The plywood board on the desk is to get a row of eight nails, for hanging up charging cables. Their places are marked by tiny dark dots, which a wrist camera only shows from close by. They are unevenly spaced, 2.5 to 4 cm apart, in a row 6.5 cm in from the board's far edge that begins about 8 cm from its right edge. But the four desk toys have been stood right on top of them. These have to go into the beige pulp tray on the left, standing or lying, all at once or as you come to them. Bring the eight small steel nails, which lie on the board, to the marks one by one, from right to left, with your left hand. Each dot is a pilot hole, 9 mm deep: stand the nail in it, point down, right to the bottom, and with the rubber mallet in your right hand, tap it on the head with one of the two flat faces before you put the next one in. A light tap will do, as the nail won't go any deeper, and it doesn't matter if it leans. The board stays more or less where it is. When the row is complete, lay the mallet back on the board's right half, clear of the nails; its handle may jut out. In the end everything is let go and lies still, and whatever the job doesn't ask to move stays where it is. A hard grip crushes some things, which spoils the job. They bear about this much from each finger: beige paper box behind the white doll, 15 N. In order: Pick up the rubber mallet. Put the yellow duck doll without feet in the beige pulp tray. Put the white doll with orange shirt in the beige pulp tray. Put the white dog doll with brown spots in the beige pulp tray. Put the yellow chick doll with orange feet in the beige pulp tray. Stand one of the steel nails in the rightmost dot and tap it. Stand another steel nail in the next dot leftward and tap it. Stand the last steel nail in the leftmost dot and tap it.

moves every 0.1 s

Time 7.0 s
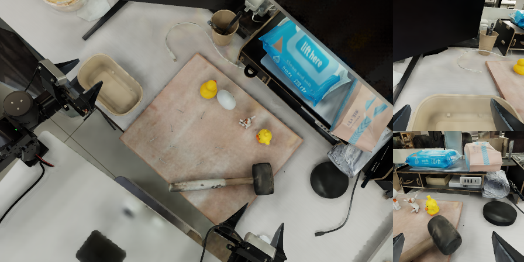C580 R538723242547515587587506451087 L430727328568520571573488433087

L509498505500504504487
L519495509499508507487
L530487508502514508493
L535483505503517508500
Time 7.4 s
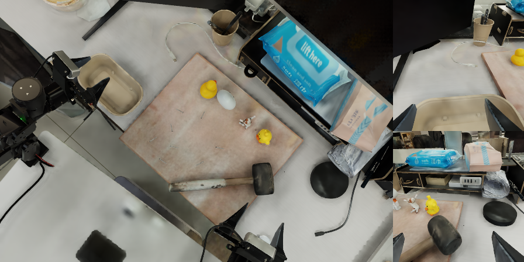C580 R538723242547515587587506451087 L436729330571530564569492428075

L537489501502517510500
L538494498502517512500
R504498507500504506468 L537498497501517512500
R508495515500508512468 L536500496501517512500
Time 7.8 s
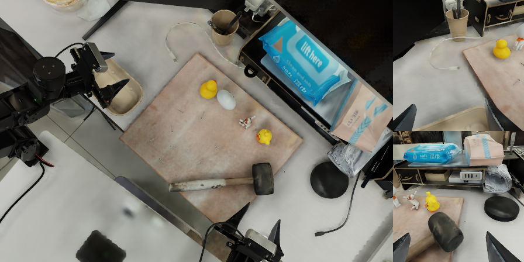C580 R538725244548521585586509450067 L451727330578544546550501413075

R503490517502512514481 L535501494500517513500
R496489516504514515500 L535502493500517513500
R487498509502515517500 L535503493499516513500
R482503503501516518500 L534504492499516514500
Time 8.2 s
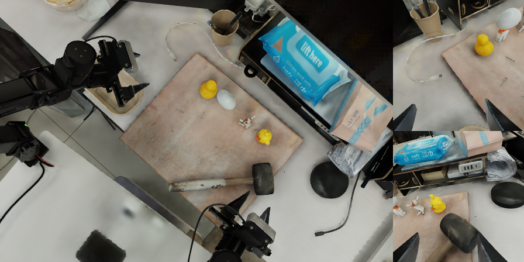C580 R535724249553530579577523440056 L464728329577556531533506406075

R479508500500516519500 L534504492499517514500
R479510499500517519500 L533504492498517514500
R478509499500517519500 L532504492498517514500
R478509499500516518500 L531504491498517514500
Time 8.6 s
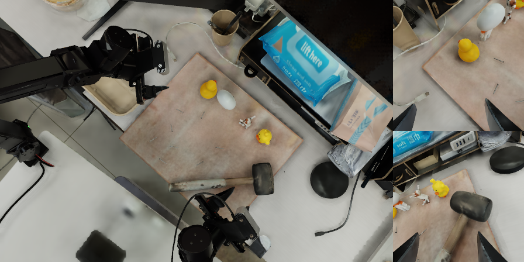C580 R523728251556547568556539427056 L479729328569571512509508401075

R478510499500516518500 L531505491498517514500
R478510498500516518500 L530506491498517514500
R488505497501512511500 L517504492499512509500
R493506499501510509500 L513505492498510508500
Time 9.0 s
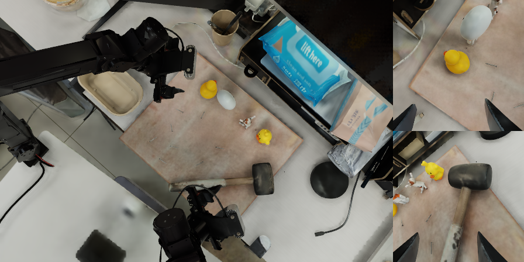C580 R515731251555559559536547419056 L490731326559581500491506401075

R494507502500510509500 L515505493498510508500
R492508503500509509500 L517506493498510508500
R494506501500506507500 L509504493498508506500
R500506501499505506500 L506504494499506504500
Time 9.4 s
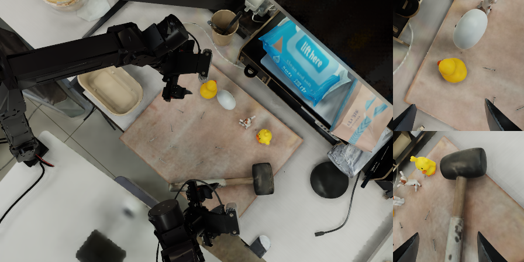C580 R512734253554565553523550416056 L495733325552585493481504402075

R503506502499504505500 L506505494499505504500
R504505503499504504500 L506506494499505503500
R503504504500503504500 L504505496499504503500
R503504503500503504500 L504504497499504503500
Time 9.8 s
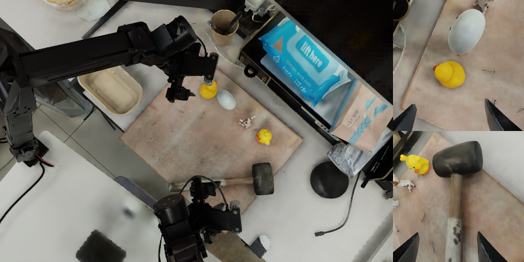C580 R513737254552569550516550415056 L498735325548587491476503403075

R503504503500503503500 L505504496499504503500
R503504503500503503500 L504505495499504503500
R502501503 L502503496499503502500
R501499502 L500500497
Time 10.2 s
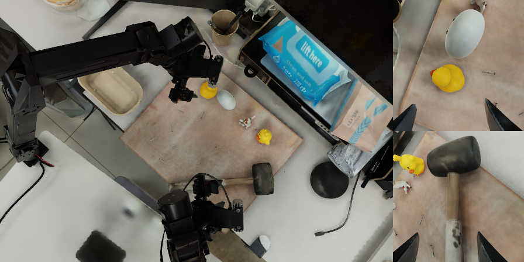C580 R514738254551571548512550414056 L499737324545588489473501404075

L499498498
L499498498
L500499498
L500499498
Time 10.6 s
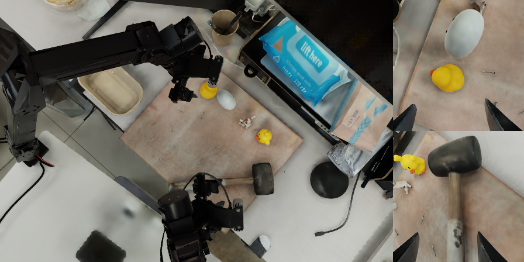C580 R514738255551571549511551414056 L499737324545589489473501404075

L500499498
L500499498
hold
hold
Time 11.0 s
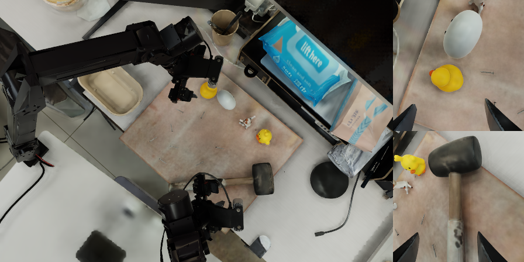C580 R514738255551571549511551414056 L499736324545589488473501404075

hold
hold
R506508504500501499489 L503508500
R511516508500501499489 L507516501
R512522511500500499494 L510521502
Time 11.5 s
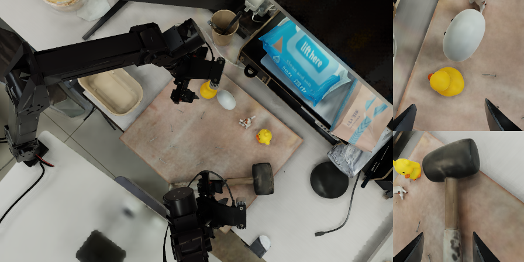C580 R517741256553571547510550414047 L500739324545589488472501404075

R510522513 L510522503500501500500
R509519513 L512523501
R508515513 L514525498
R505511510 L513519497
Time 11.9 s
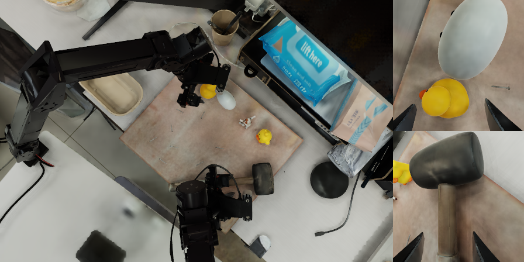C580 R522749260554570546510550414046 L505749323544589486470500405075

R503508508 L510513499
R500505504500499501460 L505506502501498499460
R498503502500499501460 L503502502501498499460
R498501501500499501469 L501500502501499499460
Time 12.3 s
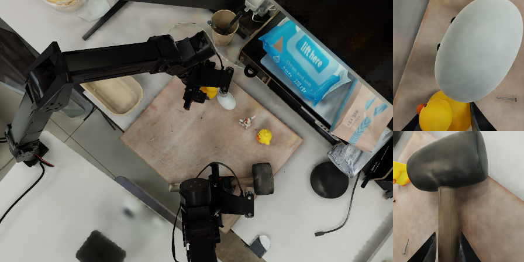C580 R523750261554570547510550414021 L507752323545588486471500404041

R499502500500499501481 L500501502500499500460
R498502500500499501481 L499501502500499500461
R498501501500499501481 L499500502500499500461
R498502500 L500501502500499500461
R498502500
R498493501 L499492501
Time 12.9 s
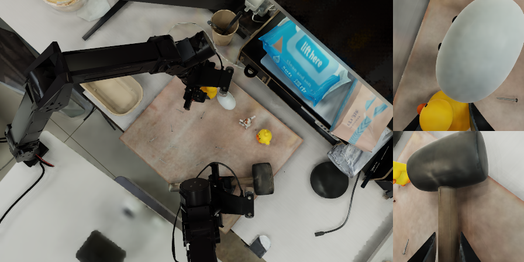C580 R523750261553571547510550414021 L507752323545588487471500404039

R497484501500498501490 L500484501
R498467500 L499466500
R502450502 L499451500
R505461503503502496490 L499465500
